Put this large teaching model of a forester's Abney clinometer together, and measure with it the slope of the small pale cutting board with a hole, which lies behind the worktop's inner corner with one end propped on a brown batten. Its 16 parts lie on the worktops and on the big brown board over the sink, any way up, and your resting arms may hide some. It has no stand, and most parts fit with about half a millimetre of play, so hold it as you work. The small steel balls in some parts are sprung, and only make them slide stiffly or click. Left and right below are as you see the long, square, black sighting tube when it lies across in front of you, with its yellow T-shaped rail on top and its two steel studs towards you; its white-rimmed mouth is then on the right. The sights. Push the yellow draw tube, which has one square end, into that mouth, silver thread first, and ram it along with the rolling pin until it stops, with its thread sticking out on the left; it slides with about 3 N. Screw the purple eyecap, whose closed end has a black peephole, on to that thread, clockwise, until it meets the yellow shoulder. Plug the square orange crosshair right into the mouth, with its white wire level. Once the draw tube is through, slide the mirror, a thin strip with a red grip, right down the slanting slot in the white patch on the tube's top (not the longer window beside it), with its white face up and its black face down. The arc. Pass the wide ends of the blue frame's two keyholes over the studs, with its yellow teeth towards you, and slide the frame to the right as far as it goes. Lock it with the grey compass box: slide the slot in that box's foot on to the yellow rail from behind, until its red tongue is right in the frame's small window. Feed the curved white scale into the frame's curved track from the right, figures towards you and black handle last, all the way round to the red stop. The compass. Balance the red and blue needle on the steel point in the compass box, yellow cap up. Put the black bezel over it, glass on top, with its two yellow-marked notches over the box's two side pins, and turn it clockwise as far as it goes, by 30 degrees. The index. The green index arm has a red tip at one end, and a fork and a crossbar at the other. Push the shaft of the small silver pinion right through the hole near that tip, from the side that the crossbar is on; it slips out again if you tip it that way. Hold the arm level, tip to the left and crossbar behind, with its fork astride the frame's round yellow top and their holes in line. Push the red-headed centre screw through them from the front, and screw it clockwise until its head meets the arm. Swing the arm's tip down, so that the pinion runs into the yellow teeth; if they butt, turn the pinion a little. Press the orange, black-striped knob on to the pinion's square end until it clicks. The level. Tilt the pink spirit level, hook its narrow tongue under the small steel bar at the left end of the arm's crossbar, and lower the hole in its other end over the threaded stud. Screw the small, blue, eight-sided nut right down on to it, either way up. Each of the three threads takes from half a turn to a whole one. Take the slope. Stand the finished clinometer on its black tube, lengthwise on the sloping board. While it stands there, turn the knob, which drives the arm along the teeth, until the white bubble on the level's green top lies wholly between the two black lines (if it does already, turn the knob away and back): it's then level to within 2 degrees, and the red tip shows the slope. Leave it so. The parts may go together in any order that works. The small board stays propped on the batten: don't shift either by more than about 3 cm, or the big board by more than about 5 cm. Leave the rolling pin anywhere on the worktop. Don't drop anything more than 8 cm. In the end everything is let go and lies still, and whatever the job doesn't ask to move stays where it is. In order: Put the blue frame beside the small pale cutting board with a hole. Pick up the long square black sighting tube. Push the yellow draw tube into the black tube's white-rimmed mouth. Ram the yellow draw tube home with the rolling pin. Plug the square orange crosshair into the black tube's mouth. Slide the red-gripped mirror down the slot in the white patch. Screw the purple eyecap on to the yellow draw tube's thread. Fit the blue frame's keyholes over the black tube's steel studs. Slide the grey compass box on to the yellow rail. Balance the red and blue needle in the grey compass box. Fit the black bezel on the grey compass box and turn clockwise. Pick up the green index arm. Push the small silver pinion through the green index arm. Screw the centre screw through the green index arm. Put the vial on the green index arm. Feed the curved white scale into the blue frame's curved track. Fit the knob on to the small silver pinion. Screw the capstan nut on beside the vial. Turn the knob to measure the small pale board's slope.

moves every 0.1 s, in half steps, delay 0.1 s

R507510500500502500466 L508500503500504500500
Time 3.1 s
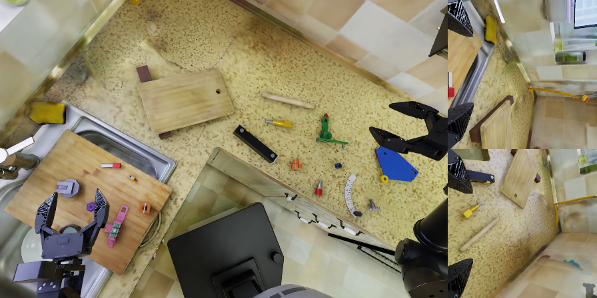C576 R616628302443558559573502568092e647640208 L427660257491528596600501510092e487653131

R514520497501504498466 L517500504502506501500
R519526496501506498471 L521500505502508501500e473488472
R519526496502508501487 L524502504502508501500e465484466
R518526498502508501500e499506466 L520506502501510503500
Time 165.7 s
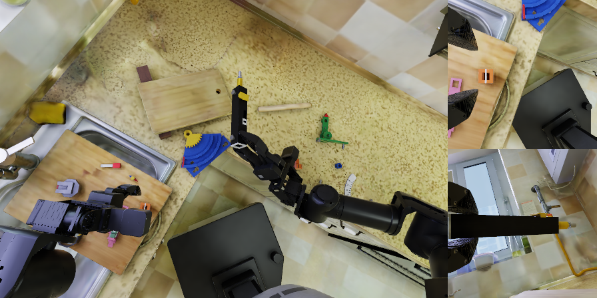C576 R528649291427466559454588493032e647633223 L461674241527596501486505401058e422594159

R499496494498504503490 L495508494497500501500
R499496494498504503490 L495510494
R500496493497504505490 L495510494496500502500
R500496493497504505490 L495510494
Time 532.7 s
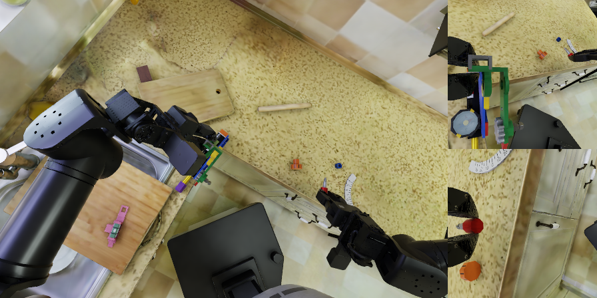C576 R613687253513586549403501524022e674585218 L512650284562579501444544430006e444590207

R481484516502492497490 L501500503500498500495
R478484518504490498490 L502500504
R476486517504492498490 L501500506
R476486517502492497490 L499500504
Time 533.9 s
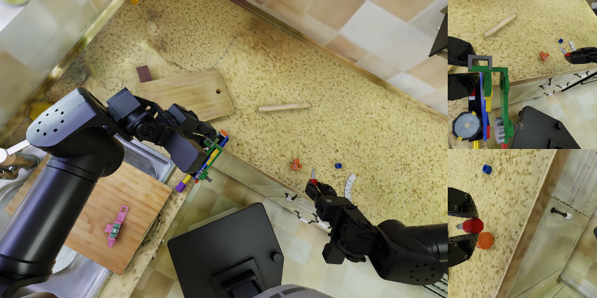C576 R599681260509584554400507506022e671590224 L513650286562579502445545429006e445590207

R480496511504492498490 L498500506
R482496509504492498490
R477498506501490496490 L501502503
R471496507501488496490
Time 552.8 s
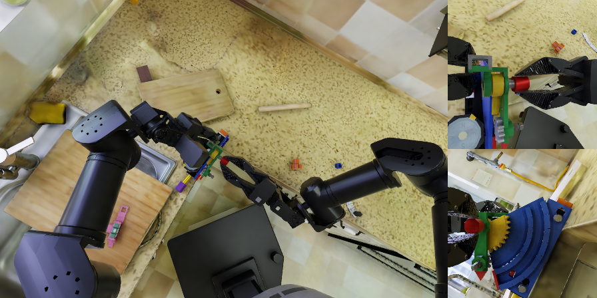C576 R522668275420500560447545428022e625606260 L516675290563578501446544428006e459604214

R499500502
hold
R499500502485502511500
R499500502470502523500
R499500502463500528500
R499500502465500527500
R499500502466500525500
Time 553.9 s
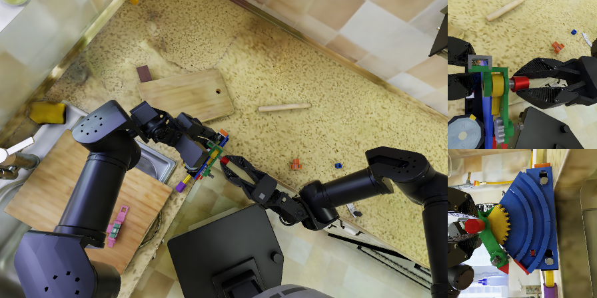C576 R521668276420500560441490420022e626615256 L516675290563578501446545428006e459604214

R497500501470500523500
R497500501469500524500
R498500499469500524500
R498502499470502523500
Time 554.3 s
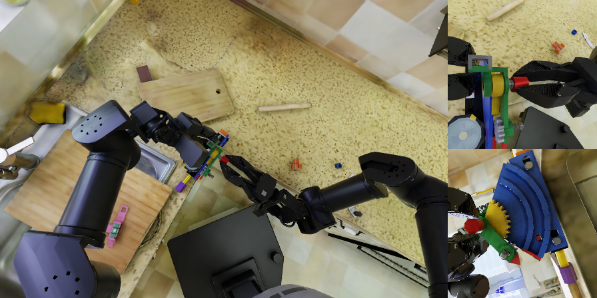C576 R521668276420499560445463425022e625618254 L516675290563578501446545428006e459604214

R498502499468502522500e514518483
R498502499468500522500e524518480
R500500500467500523500
R498500499469502524500
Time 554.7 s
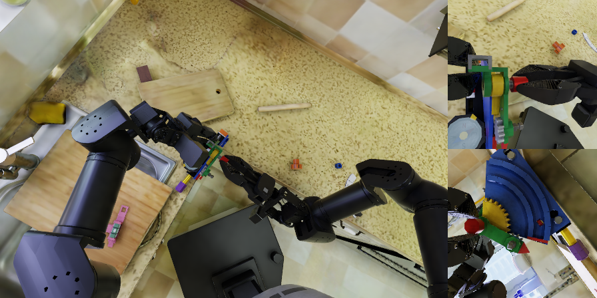C576 R521668276420500560453439436022e627622251 L516675290563578501446544428006e459604214

R499500497470502523500e530514474
R499500497468500522500e543514469
R500500500467500523500
R498500499469502524500
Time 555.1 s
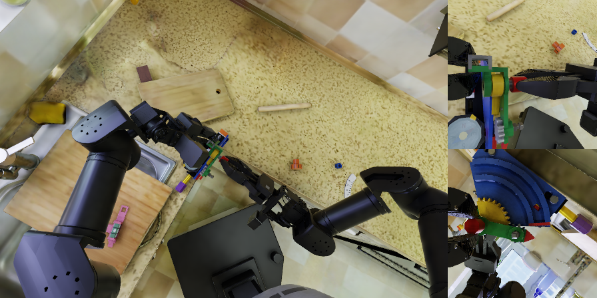C576 R521668276420499560466418454022e633623247 L516675290563578501446545428006e459604214

R498500499470502523500
R498498499468500522500
R498498499467500523500
R498498499469500524500
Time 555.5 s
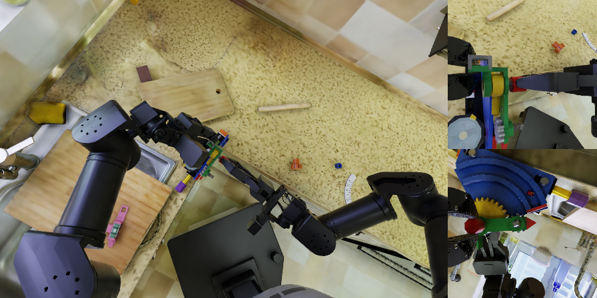C576 R521668276420500560478407470022e638624243 L516675290563578501446544428006e459604214

R498498499470500523500
R498498499470500523500
R498498499469502524500
R498498499469502524500
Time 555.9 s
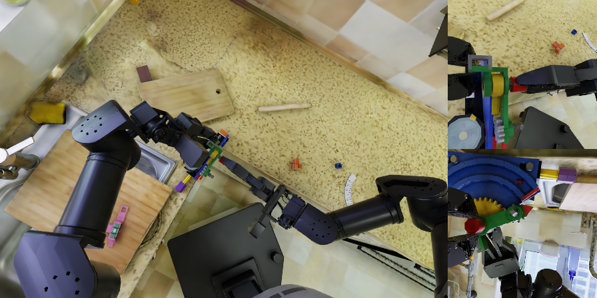C576 R521668277420500560494401492022e642624240 L516675290563578501446544428006e459604214

R498498499470500523500
R497498501470500523500
R497496501470500523500
R498496499469500524500
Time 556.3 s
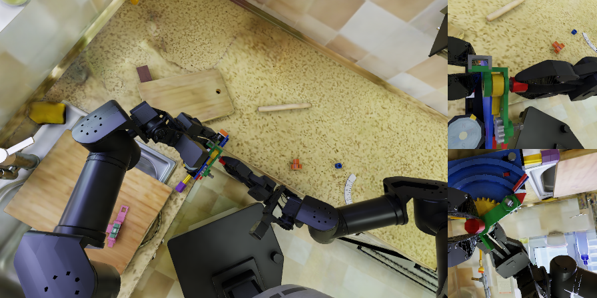C576 R521668277420500560511402514022e645623238 L516675290563578501446544428006e459604214

R498496499469500524500
R497496501469500524500
R497496501467500526500
R497496501467500526500
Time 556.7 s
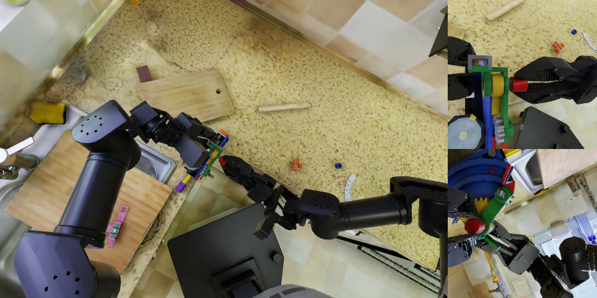C576 R521668276420501560527411536022e647623237 L516675290563578501446544428006e459604214

R497496501467500526500
R497496501467500526500
R497496501466500528500
R497496501466502528500e500514486
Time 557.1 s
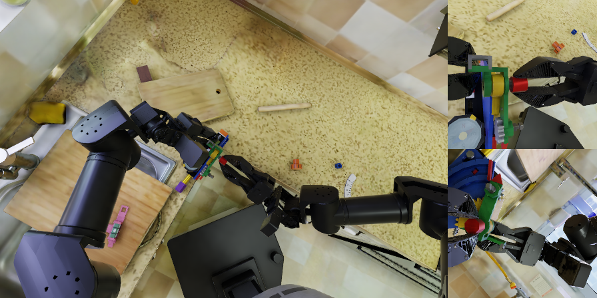C576 R521668276420501560543432559022e648623235 L516675290563578501446544428006e459604214

R496496502466502528500
R496496502466500528500
R496496502466500528500
R496496502463502528500
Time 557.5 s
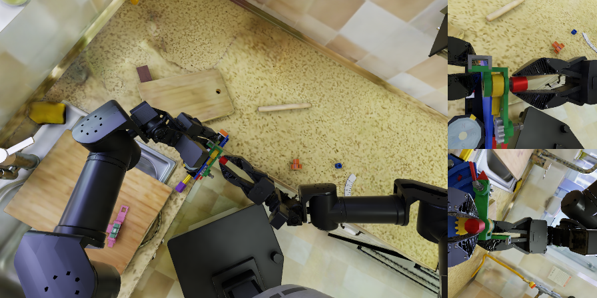C576 R521669276420500560553454571022e648625234 L516675290563578501446544428006e459604214

R496496502463502528500
R496496502463500528500
R496496502465500529500
R498496503465502529500
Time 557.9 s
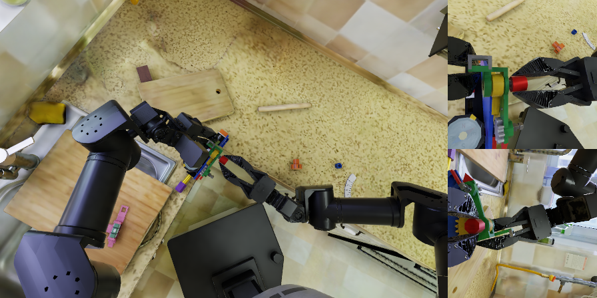C576 R521669276420501560559490580022e647628231 L516675290563578501446544428006e459604214

R498496503462502530500
R498496503462502530500
R498496503462502530500
R498496503462502530500
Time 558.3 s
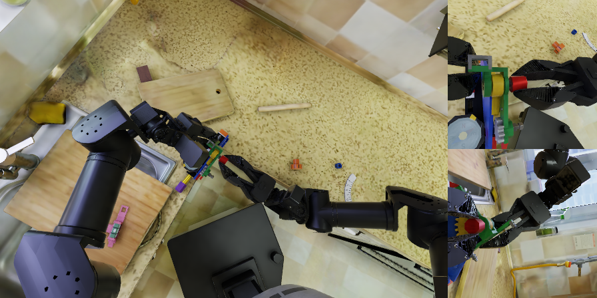C576 R521669276420501560558524578022e645631229 L516675290563578501446544428006e459604214

R498496503462502530500
R498496503460502530500
R498496503458502532500
R498496503457502534500
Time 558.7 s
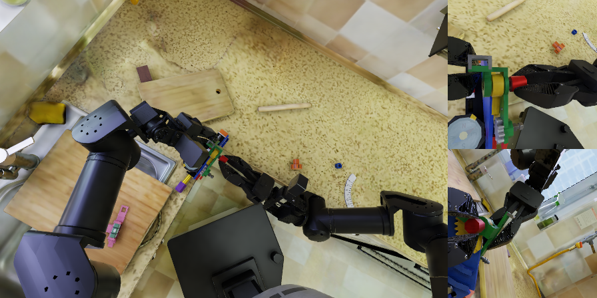C576 R520669276420501560551552568022e644633227 L516675290563578501446544428006e459604214

R498496503457502534500
R499496504456502533500
R499496504455502534500
R499496504457502534500
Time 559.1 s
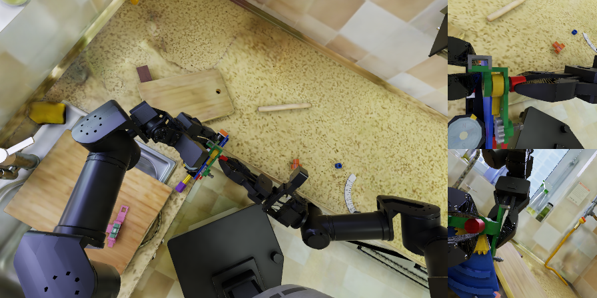C576 R520668276420500560532584543022e645634225 L516675290563578501446544428006e459604214

R499496504460502530500
R499496504461502529500
R499496504461502529500
R499496504462500530500
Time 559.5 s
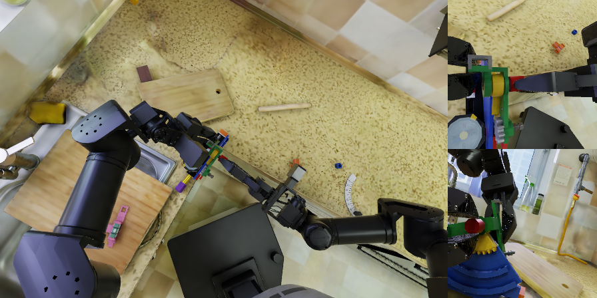C576 R520668276420500560513598516022e646634223 L516675290563578501446544428006e459604214

R499496504463500528500
R501498506462502527500
R501498506462502527500
R501498506463502528500
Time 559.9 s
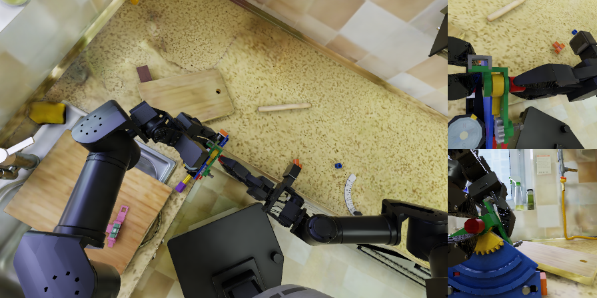C576 R520668276420500560495600493022e648634222 L516675290563578501446544428006e459604214

R501498506465502527500
R501498506465502527500
R501498506463500528500
R501500506463500528500
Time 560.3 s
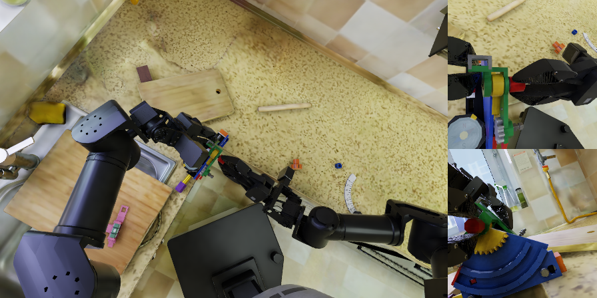C576 R520668276420500560475591467022e649633220 L516675290563578501446544428006e459604214

R501500506463502525500
R501500506478502514500e500510483
R499500504495502504500e497508486
R499500504
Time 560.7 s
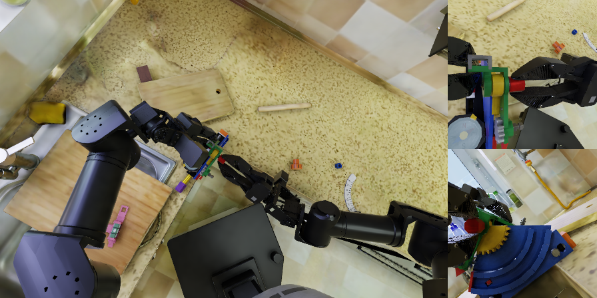C576 R520668277420500559463579450022e649634218 L516675290563578501446544428006e459604214

R499500504
R499500504
R499500504
R499500504
R499500504
R499500504
R499500504
R499500504
R499500504
R499500504
R499500504500500500515
R499500504500500500515
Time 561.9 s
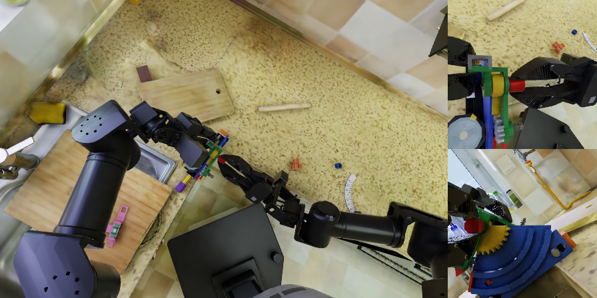C576 R520668277420500560463579450023e649634218 L516675290563578501446545428006e459604214

R499498502500500500512
R498498499499500502505
hold
hold
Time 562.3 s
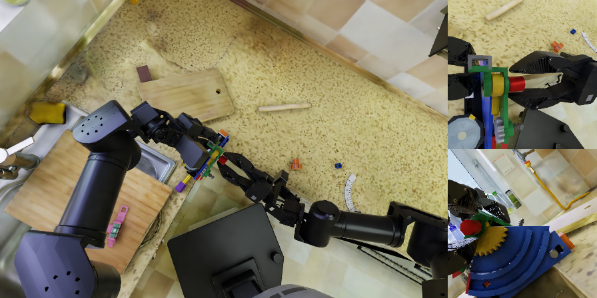C576 R520668277420500560463579450035e649634218 L517675290563578501446545429006e459604214

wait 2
R502500497
R505502496
R505502496
R504500498521500483500
R501500498542500468500
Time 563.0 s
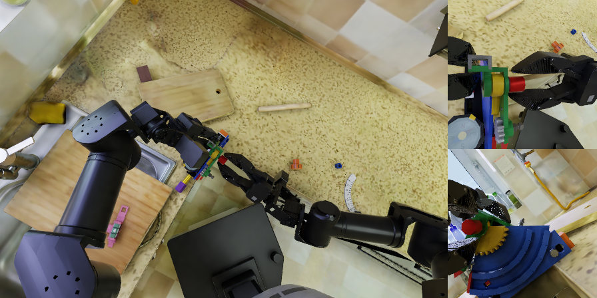C576 R520668277420500560464581453036e649634218 L517675290563578501446544428006e459604214

R498498496547500464500e496504499
R498500496547498464500e494504501
R499500494547498464500
R498502496547500464500
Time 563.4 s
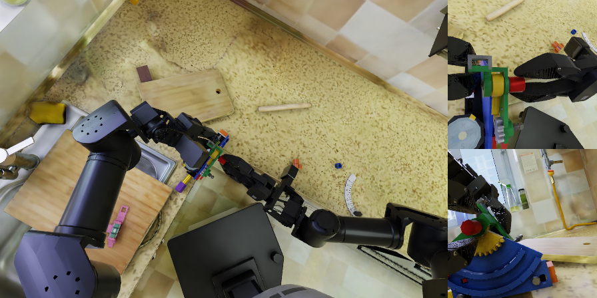C576 R521668277420500560488598484036e649635218 L517675290563578501446544428006e459604214

R498502496547500464500
R496502495547500464500
R498502499551500462500
R497504498552498460500
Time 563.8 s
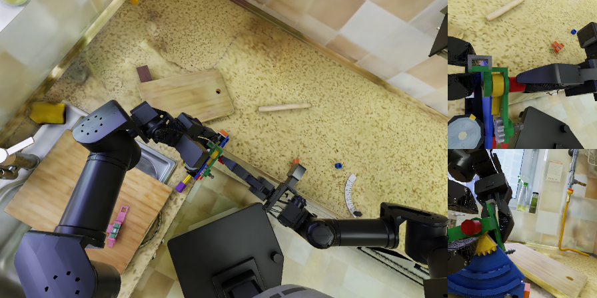C576 R521667277420500561514597519036e647635220 L517675290563578501446544428006e459604214

R498504499553500459500
R500502500556500458500
R500502500556500458500
R501502503557500457500
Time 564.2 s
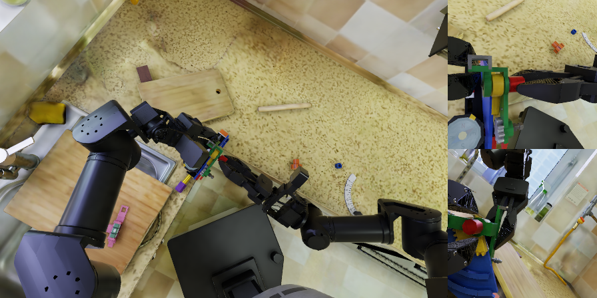C576 R520668276420500560543570557036e645635223 L517675290563578501446544428006e459604214

R502502501553500459500
R502502504552500460500
R502502504551500462500
R504500505549500464500
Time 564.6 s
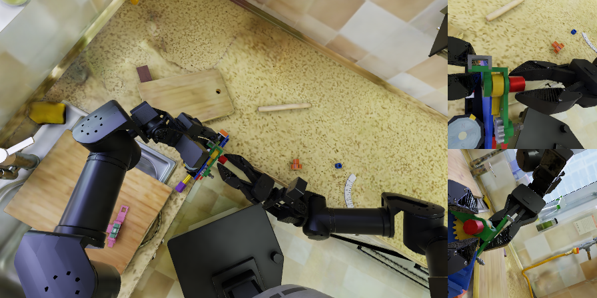C576 R520668276420500560557534575036e645633226 L517675290563578501446544428006e459604214

R502498504548500465500
R502496504547500464500
R501494503545500466500
R501492503547500467500
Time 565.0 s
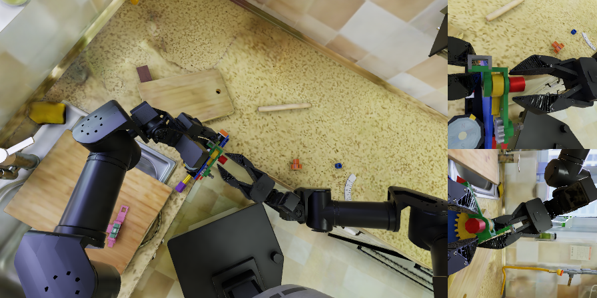C576 R520669277420501561560486579036e647629230 L517675290563578501446544428006e459604214

R500494500547500467500
R500494500544500467500
R500494500544498467500
R500494500544498467500
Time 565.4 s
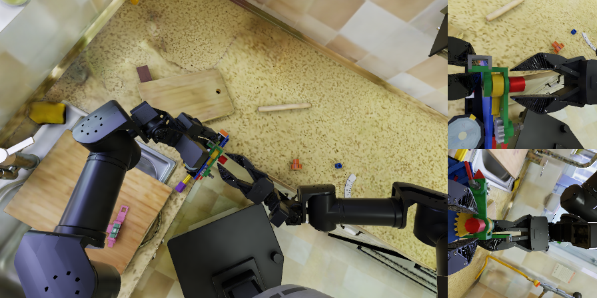C576 R520669277420500561553452570036e648627232 L517675290563578501446544428006e459604214

R500496500544500467500
R499494497544500467500
R498494496527500482495
R498496496508498496495
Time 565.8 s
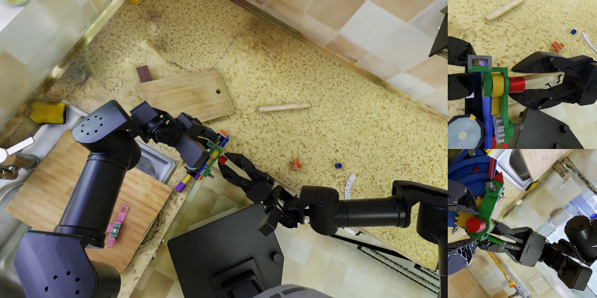C576 R520668277421500561538422549035e648625233 L516675290563578501446544428006e459604214

R498500499500500500492
R500498500500500500492
R500498500500500500492
R500498500500500500492
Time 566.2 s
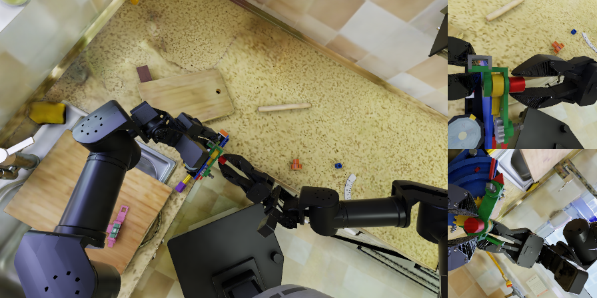C576 R520668277420500561538422549027e648625234 L516675290563578501446544428006e459604214

R500500500500500500492
R502500501500500500492
R502498501500500500492
R502498501500500500495
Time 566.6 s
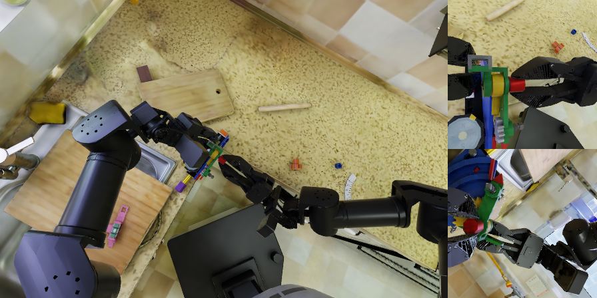C576 R520668277420500560537422550022e648625234 L516675290563578501446544428006e459604214

R500500500500500500495
R500500500485500511506
R500500500470500523500
R501500503465500527500
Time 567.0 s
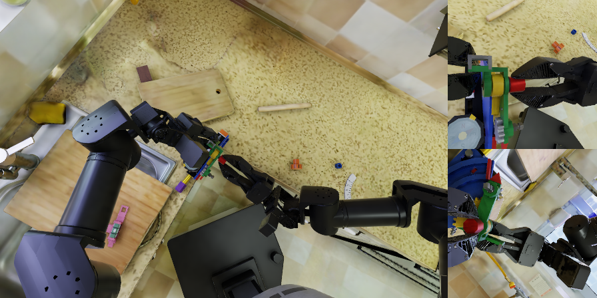C576 R520668277420501560543431558022e648625233 L517675290563578501446545428006e460604214

R501500503463500528500
R499500502463500528500e500516483
R499500502465502527500e498518482
R502500501463502528500
